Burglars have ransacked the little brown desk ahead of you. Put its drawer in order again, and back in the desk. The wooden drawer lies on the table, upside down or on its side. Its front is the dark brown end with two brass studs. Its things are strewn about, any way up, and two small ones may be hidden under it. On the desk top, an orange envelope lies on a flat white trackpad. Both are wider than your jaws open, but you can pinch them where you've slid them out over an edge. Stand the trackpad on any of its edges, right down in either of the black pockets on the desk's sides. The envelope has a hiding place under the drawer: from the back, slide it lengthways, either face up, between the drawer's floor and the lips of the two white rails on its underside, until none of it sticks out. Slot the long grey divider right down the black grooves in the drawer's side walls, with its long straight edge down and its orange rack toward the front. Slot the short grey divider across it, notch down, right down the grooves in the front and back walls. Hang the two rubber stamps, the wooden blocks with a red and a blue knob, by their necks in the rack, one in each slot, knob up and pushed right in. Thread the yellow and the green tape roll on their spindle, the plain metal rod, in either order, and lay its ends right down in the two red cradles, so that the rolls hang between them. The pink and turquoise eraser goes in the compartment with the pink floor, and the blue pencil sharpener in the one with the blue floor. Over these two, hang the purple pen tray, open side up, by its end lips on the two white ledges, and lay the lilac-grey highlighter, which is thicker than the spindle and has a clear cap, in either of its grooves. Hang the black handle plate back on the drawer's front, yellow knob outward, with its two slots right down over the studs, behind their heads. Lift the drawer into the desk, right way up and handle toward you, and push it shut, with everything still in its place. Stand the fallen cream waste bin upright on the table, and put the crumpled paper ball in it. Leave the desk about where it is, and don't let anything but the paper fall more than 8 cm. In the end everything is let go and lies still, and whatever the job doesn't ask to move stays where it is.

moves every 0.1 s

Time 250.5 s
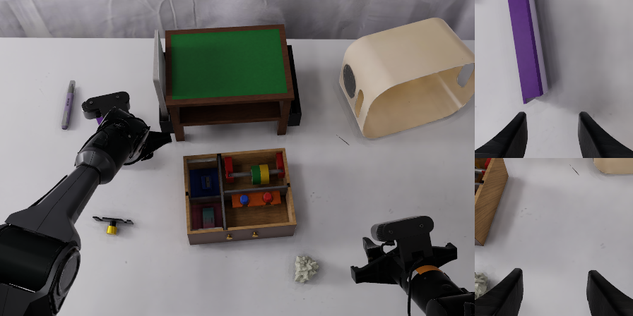C564 R562713315484571569597500523050 L447726362481593532595508531039

L489499506502493500500
L488499506502492500500
L489500506501492499500
L489499506501492499500
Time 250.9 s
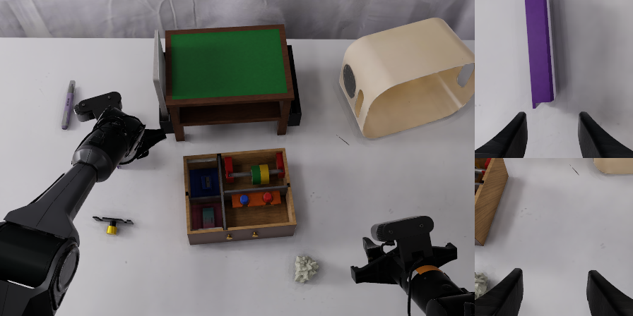C564 R562713315484571569597500523050 L445727363480593531592507539039

L488499506501492500500
L491498505502494500500
L494497505502496500500
L496496505
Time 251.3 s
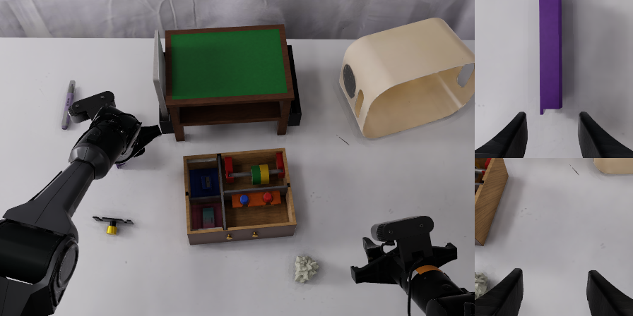C564 R562713315484571569597500523050 L443728363479593530590506544039

L496496504
L497497504
L497496504
L497497503
L498498502
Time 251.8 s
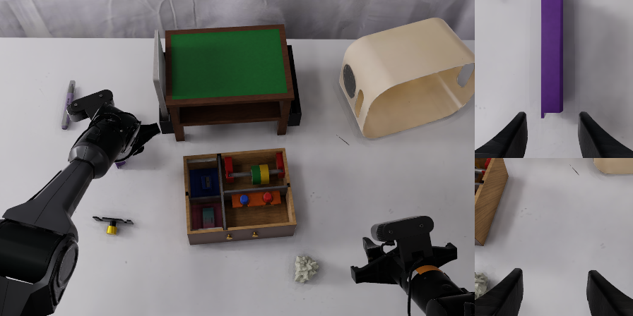C564 R562713315484571569597500523050 L442728364479593531589506545039

L499499501
hold
hold
hold
L498508504
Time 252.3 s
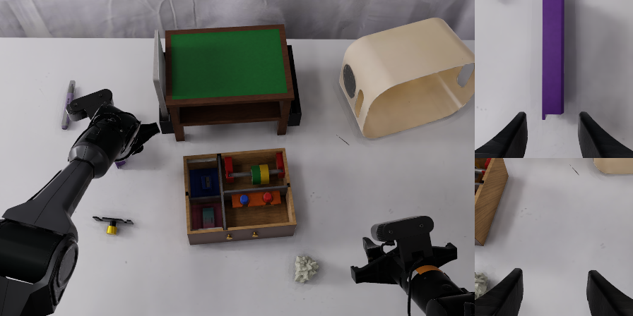C564 R562713315484571569597500523050 L442727364478593531589506545039

L496516507
L496514506
L497514508
L498513508
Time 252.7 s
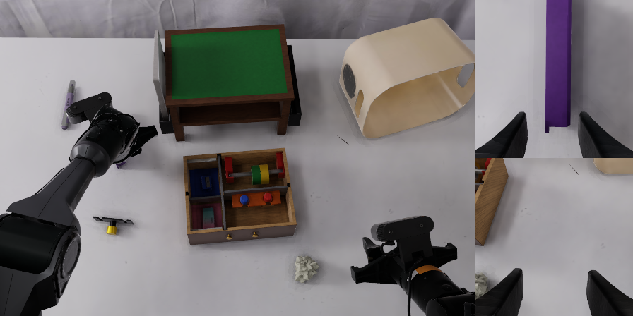C564 R562713315484571569597500523050 L440732365477593529589507545039

L498514509
L499509507
L500508506
L500506506
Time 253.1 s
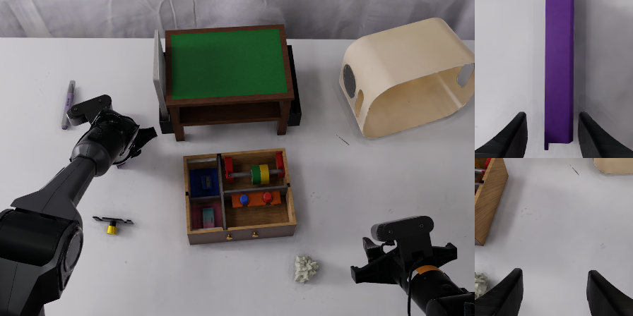C564 R562713315484571569597500523050 L439736367477593529589507545039

L500507506502502499500
L499508506
L499508506
L499509505
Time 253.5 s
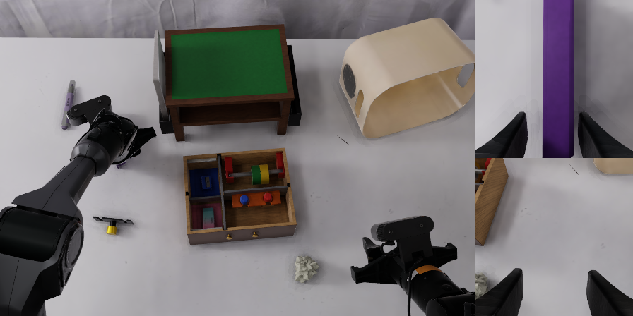C564 R562713315484571569597500523050 L438738368478593530589506545039

L500506503
L501503503
L502501503
L502501503
L502500503
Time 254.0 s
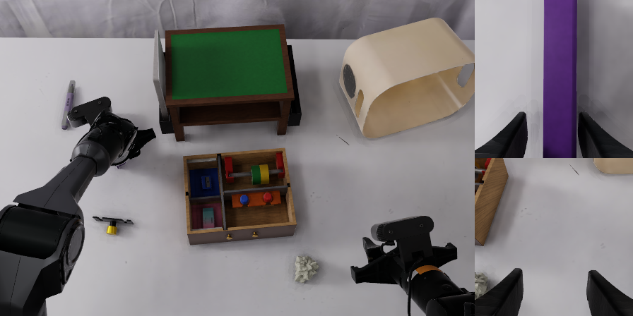C564 R562713315484571569597500523050 L438740368478593530589507545039

L502500503
L502500502
hold
L500500500500500500461
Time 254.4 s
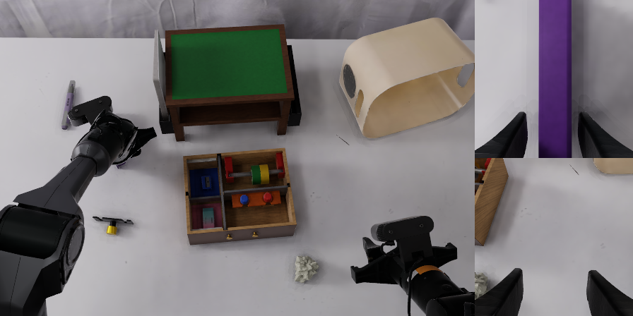C564 R562713315484571569597500523050 L439740369479593531589505545031

L500500499500500500461
L500501499500500500477
L500500499500500500480
L500500499500500500480
L500501499500500500480
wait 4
R487496499506498504500 L500491499
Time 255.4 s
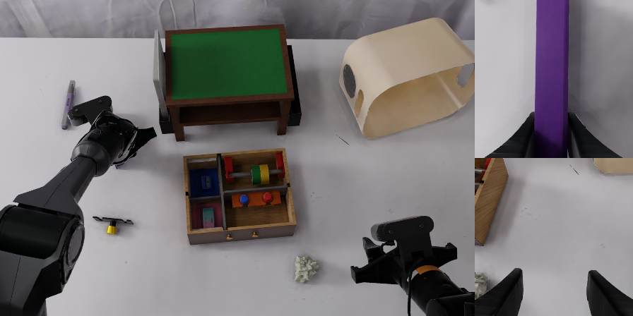C564 R561713315484571569597501523050 L439740369479592532589505544021

R473491499511495509500 L500482498
R462489499514494514492 L500475497
R459487498515494515492 L500469496500498499490
R457487498513494516490 L502469488500493494490
